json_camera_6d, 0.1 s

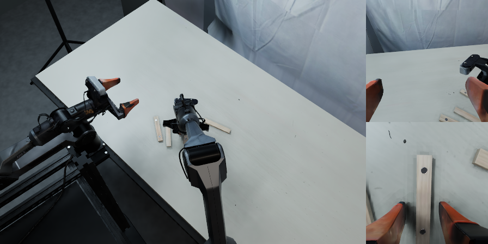R 14 35 1212, 4 32 95, 99 10 -7, 37. L -193 -103 1079, 77 -44 47, 63 68 -39, 100. Camera 1074, 0 -51 -86
{"right": {"position": [0.014, 0.035, 1.212], "rotation": [0.118, -0.941, 0.316, 0.992, 0.099, -0.074], "gripper": 0.037}, "left": {"position": [-0.193, -0.103, 1.079], "rotation": [0.144, -0.588, -0.796, 0.625, 0.678, -0.387], "gripper": 0.100}}

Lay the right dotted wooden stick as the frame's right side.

{"right": {"position": [0.016, 0.038, 1.221], "rotation": [0.123, -0.942, 0.311, 0.992, 0.105, -0.075], "gripper": 0.036}, "left": {"position": [-0.193, -0.103, 1.079], "rotation": [0.144, -0.588, -0.796, 0.625, 0.678, -0.387], "gripper": 0.100}}
